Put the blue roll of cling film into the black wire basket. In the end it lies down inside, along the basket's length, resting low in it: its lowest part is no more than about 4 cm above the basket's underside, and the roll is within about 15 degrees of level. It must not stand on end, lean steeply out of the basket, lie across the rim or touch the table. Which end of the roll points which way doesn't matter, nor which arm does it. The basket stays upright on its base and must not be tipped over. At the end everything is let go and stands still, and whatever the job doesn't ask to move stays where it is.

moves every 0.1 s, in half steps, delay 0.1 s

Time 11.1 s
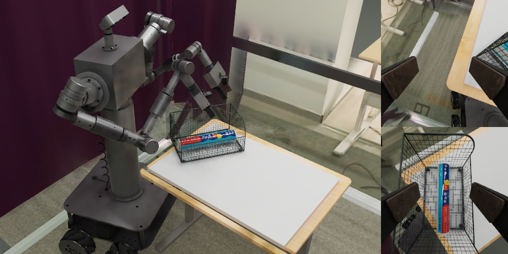C534 R524766671548586515530500405078e452757598 L551782738554582480467498406078e445776784

hold
hold
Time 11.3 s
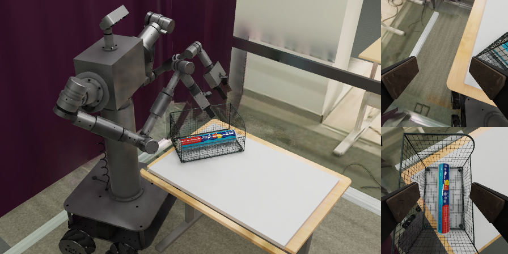C534 R524766671548586515530500405078e452757598 L551782738554582480467498406078e445776784

hold
hold
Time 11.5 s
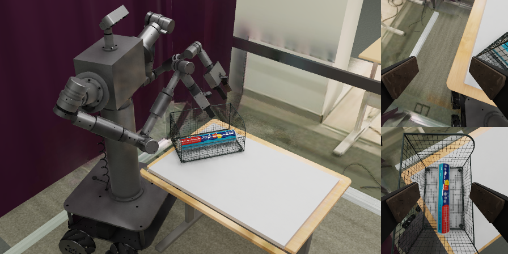C534 R524766671548586515530500405078e452757598 L551782738554582480467498406078e445776784

hold
hold
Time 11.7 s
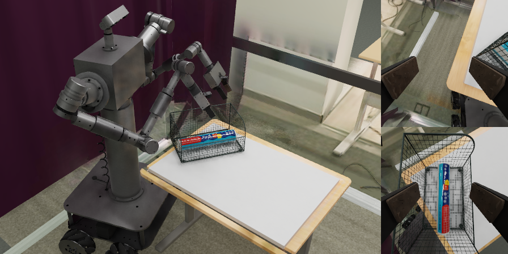C534 R524766671548586515530500405078e452757598 L551782738554582480467498406078e445776784

hold
hold
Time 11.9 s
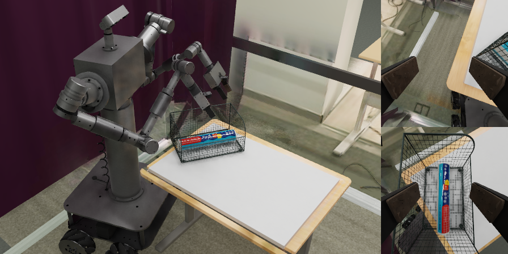C534 R524766671548586515530500405078e452757598 L551782738554582480467498406078e445776784

hold
hold
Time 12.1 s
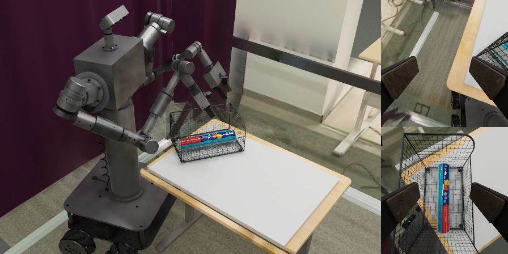C534 R524766671548586515530500405078e452757598 L551782738554582480467498406078e445776784

done
